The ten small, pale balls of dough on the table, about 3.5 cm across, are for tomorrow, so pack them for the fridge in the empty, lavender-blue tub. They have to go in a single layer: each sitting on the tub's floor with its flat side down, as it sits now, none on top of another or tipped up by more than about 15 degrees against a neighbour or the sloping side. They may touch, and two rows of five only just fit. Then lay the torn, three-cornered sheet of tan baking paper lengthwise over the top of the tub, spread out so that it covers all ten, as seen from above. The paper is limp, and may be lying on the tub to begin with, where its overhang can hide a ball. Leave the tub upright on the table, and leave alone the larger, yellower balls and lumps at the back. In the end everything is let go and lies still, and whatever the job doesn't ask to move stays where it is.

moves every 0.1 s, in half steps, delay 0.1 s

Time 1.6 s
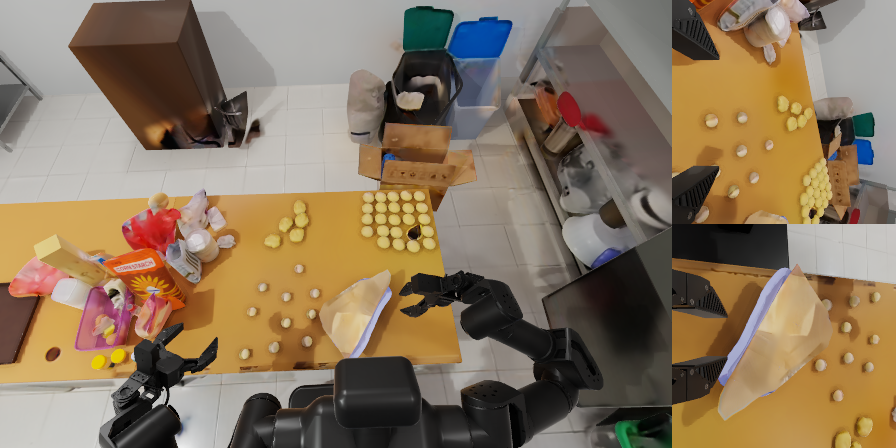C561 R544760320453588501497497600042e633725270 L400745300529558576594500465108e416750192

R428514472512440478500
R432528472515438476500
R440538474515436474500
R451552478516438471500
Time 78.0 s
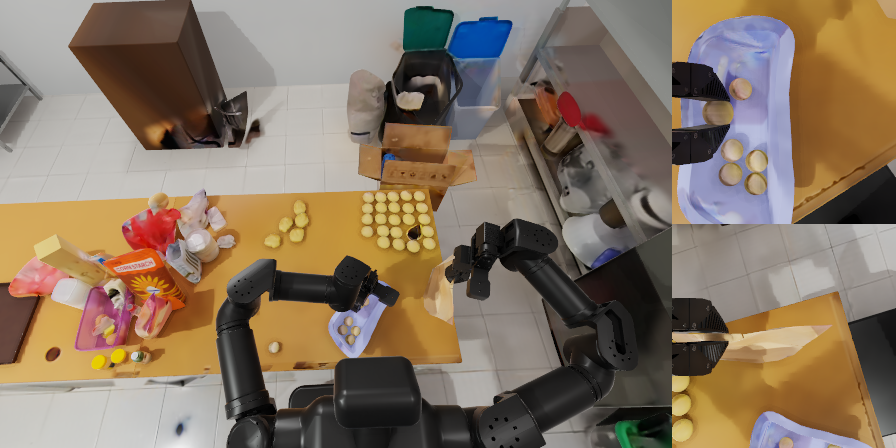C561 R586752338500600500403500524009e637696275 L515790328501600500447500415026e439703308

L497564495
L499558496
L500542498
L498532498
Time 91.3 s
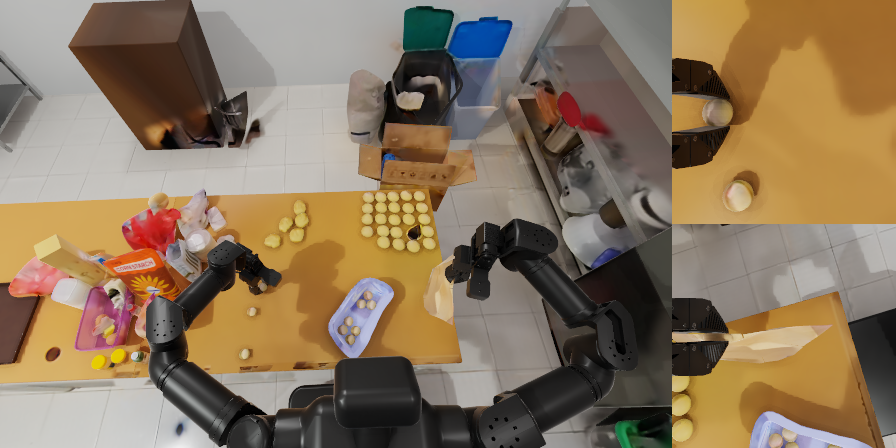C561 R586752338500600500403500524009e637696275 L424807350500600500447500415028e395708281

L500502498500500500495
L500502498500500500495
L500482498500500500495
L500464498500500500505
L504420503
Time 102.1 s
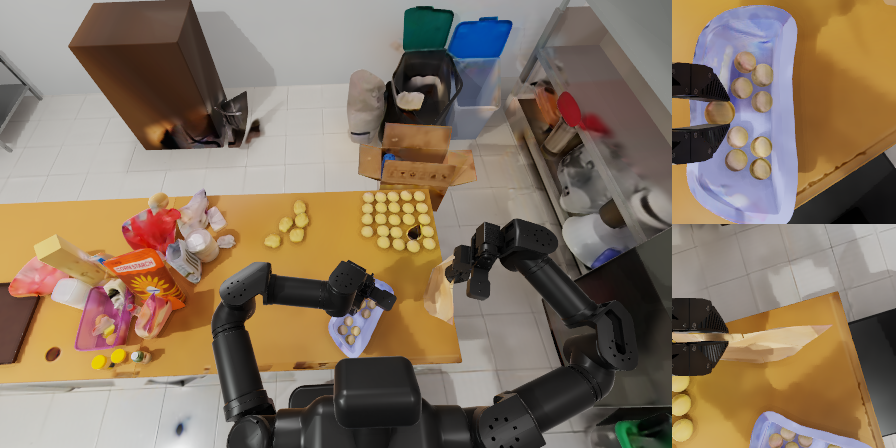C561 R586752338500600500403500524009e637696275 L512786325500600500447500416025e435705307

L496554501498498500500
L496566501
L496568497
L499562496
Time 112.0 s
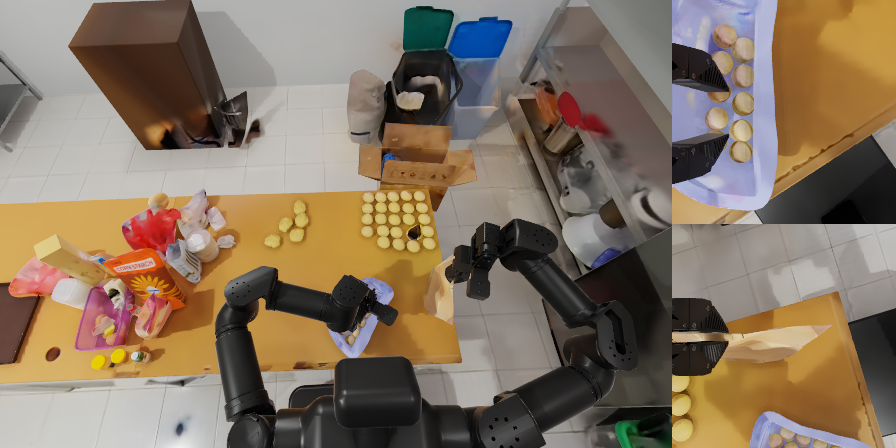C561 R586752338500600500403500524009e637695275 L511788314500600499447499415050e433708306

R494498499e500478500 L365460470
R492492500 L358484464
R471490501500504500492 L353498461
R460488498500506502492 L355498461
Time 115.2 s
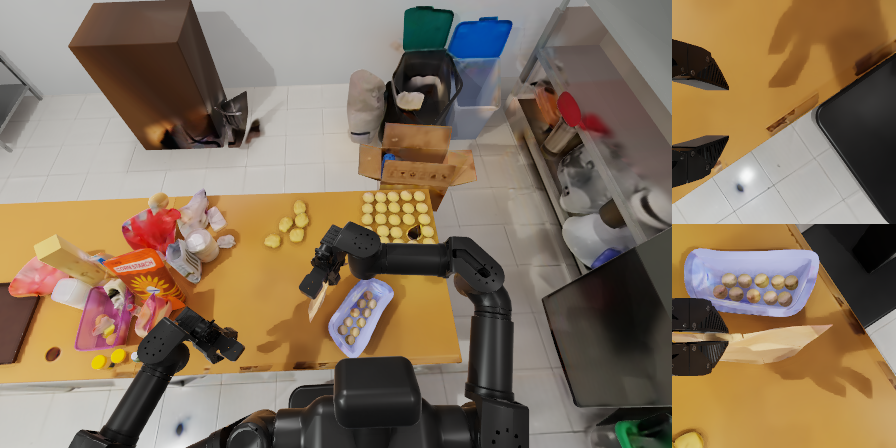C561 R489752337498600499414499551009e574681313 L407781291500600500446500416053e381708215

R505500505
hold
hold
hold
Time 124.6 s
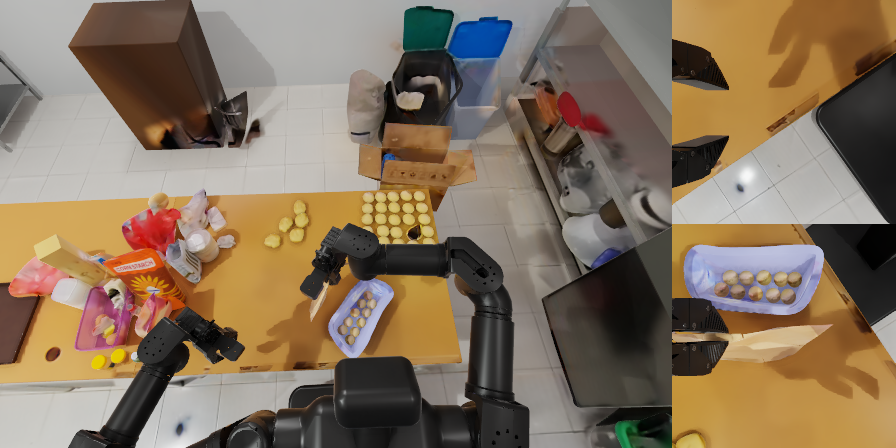C561 R489756338499600500414499551009e575681312 L407781291500600500447500416053e381708215

R538564475
R558544463
R569524461e571522493
R572516457e573522490
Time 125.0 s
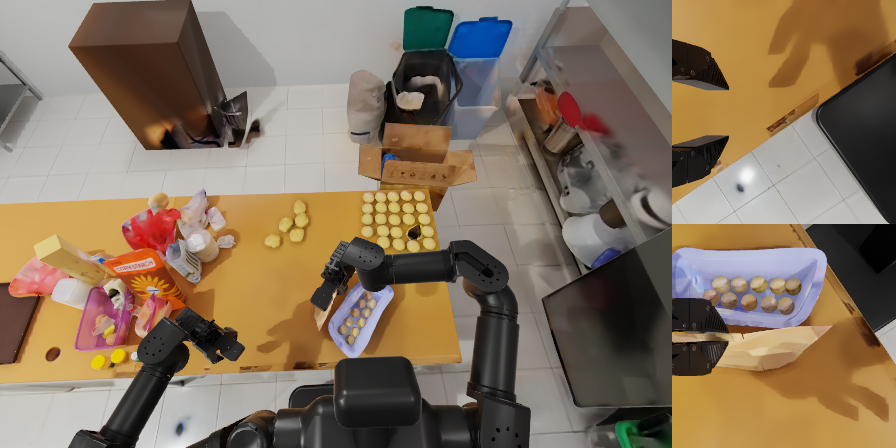C561 R497767333499600500414499551009e582685312 L407781291500600500447500416053e381708215

R568514452
R566516454
R564528455
R562536455
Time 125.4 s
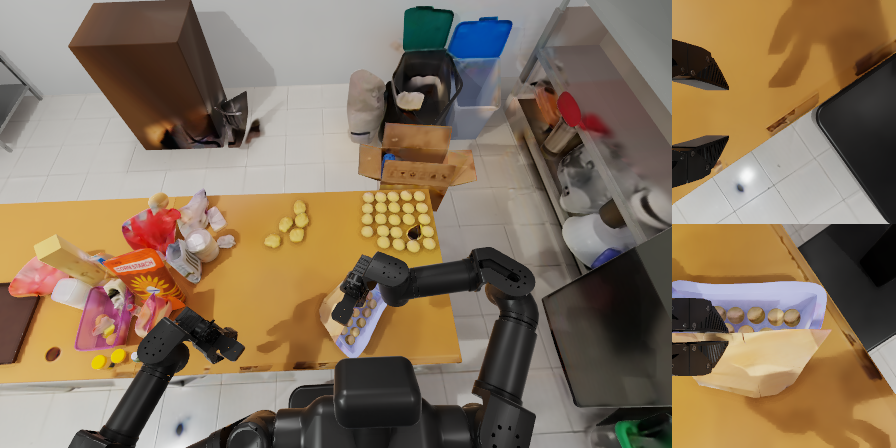C561 R510770324499600500414499551009e595688309 L407781291500600500447500416053e381708215

R556548456
R551556457e544538482
R544556464e533542486
R536556464
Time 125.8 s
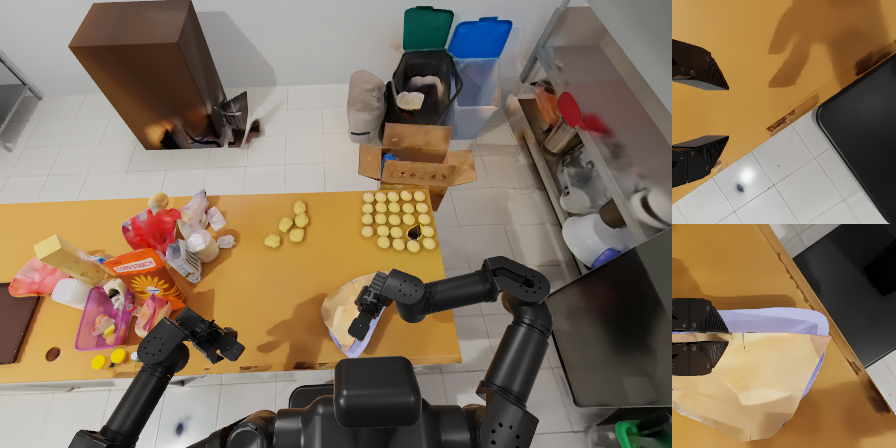C561 R520779316499600501414499551009e605692306 L407781291500600500447500416053e381708215

R523548478
R515542485
R509526494500500498518
R507518495498500498518
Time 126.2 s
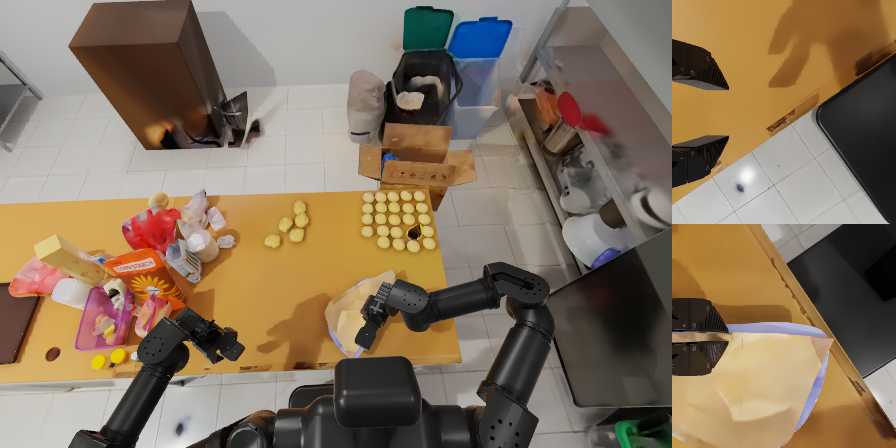C561 R524788312499600500414499551009e608697305 L407781291500600500447500416053e381708215

R502508500500500500516
R500504502500502500507
hold
hold
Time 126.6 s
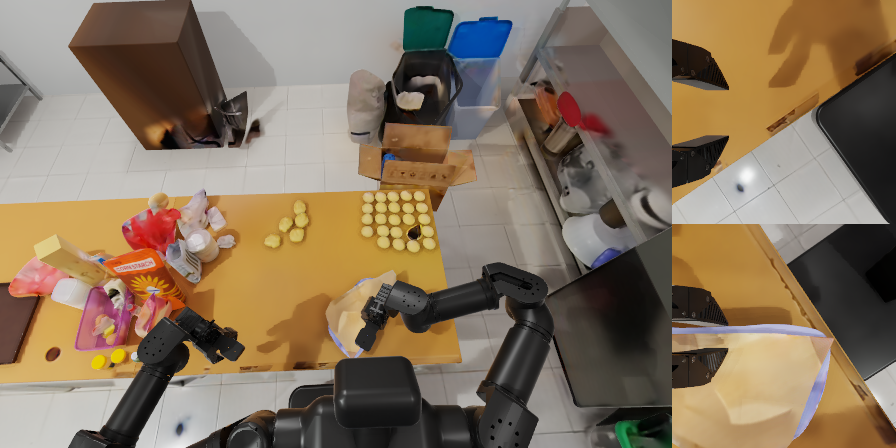C561 R525789312500600500414500551025e608697305 L407781291500600500447500416053e381708215

hold
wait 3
R500480500
R500458500
R504430523502498500539
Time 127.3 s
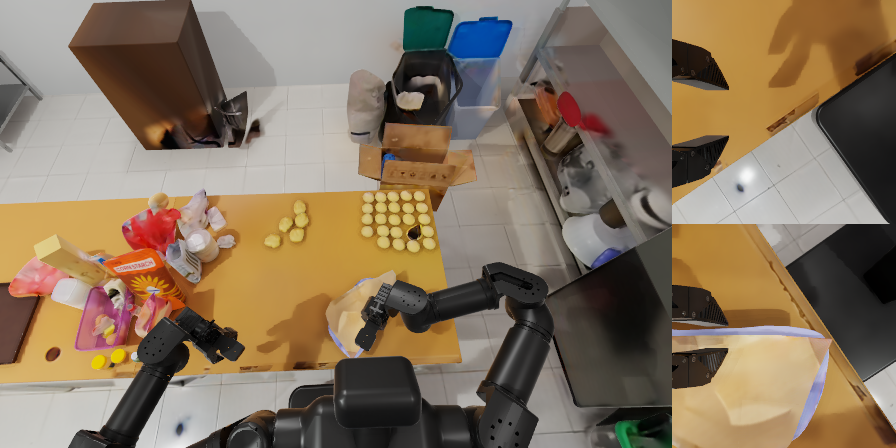C561 R525787311500600499414501552026e608696304 L407781291500600500447500416053e381708215

R508416542502498500539
R512424574504502503531
R517440589504502503513e519492487
R521456590e514500492
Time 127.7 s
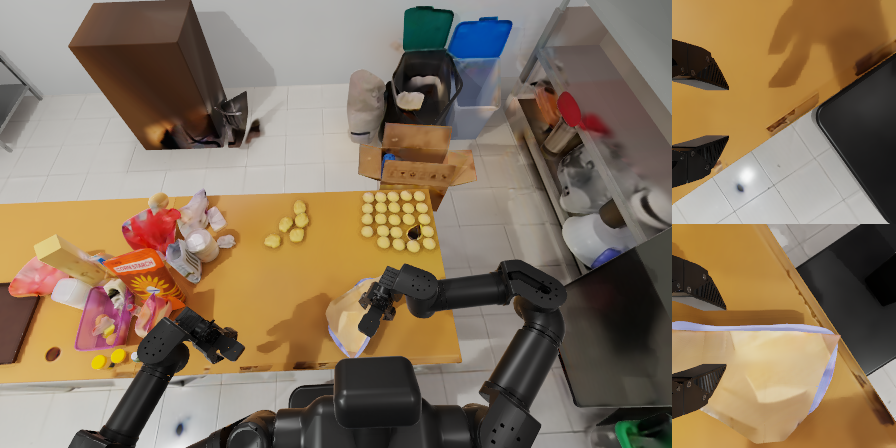C561 R527773320500600499414501550063e611691302 L407781291500600500447500416053e381708215

R517464579
R513474558
R508480540
R504490519
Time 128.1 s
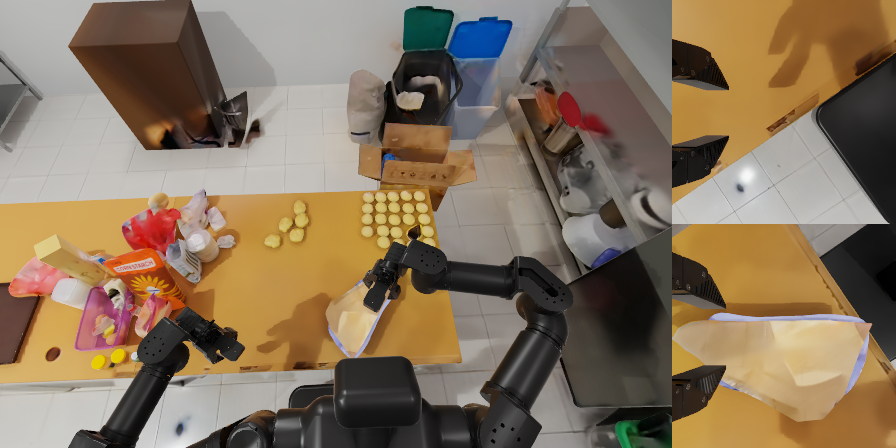C561 R530767334500600500414500551065e612690301 L407781291500600500447500416053e381708215

R501496506
hold
hold
hold
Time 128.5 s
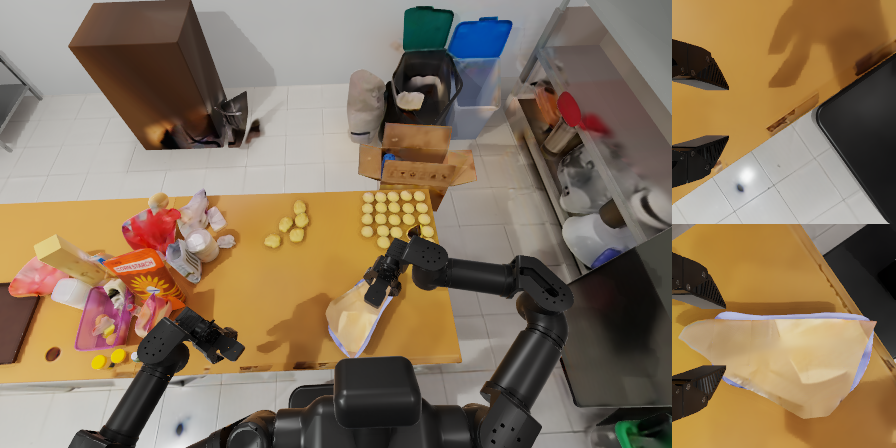C561 R531766335500600500414500551065e612690301 L407781291500600500447500416053e381708215

hold
hold
hold
hold
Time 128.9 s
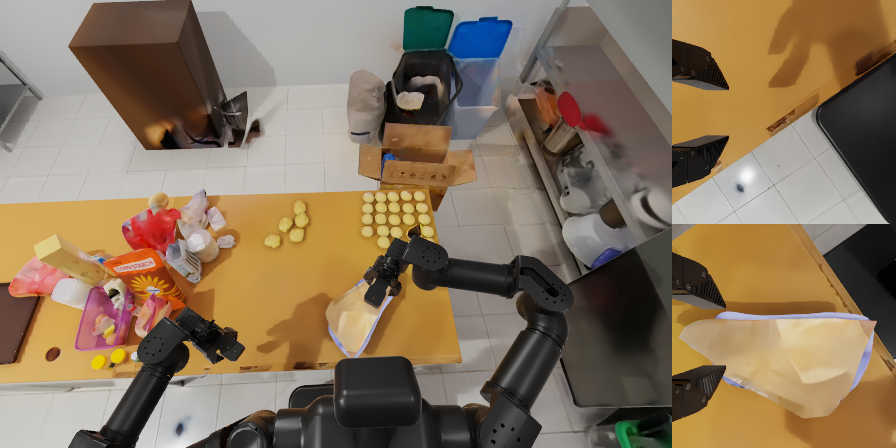C561 R531766335500600500414500551065e612690301 L407781291500600500447500416053e381708215

hold
hold
hold
hold
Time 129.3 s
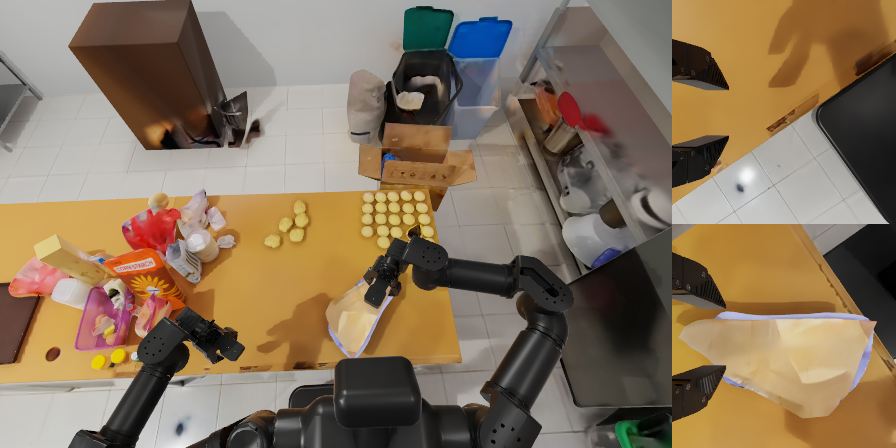C561 R531766335500600500414500551065e612690301 L407781291500600500447500416053e381708215

hold
hold
hold
hold
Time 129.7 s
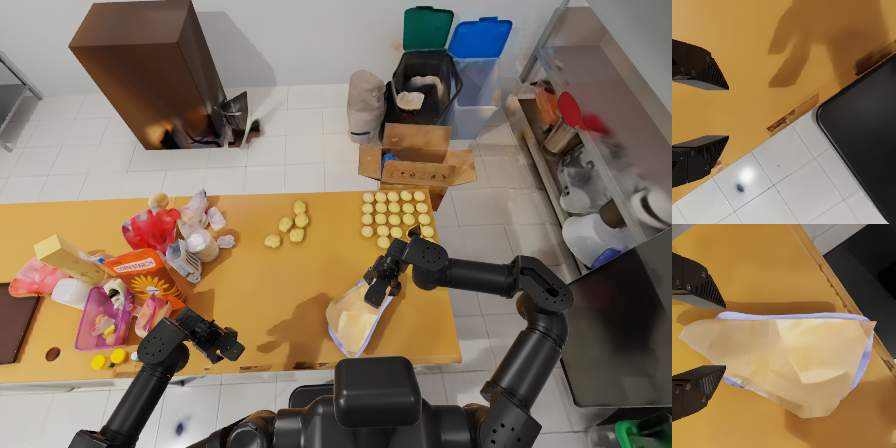C561 R531766335500600500414500551065e612690301 L407781291500600500447500416053e381708215

done
